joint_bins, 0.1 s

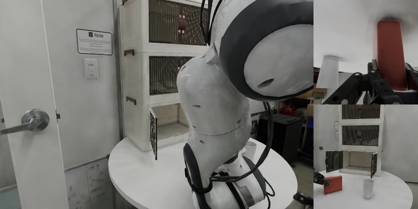R joints 62 61 -30 -142 64 210 34, 471 -65 68, 49 -63 -60, 77 64 -3, 36. Camera 46 500 486, 82 -53 -23, -54 -84 0

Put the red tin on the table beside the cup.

130 131 127 129 126 126 132 1
